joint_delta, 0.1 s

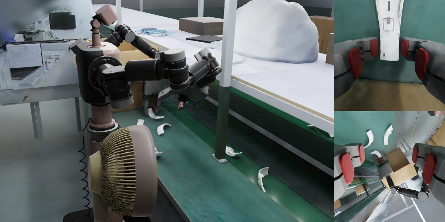R joints 11 47 0 -77 -31 -76 -34, 335 -127 289, -16 82 -54, -85 17 50, 106. L joints -36 92 113 -75 -10 -56 -81, 424 446 22, -6 18 -98, -99 -14 4, 53. Camera -322 -1718 867, 35 87 -34, 93 -37 0

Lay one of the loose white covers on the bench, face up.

R342487559557578502315501 L501500500501500501500487
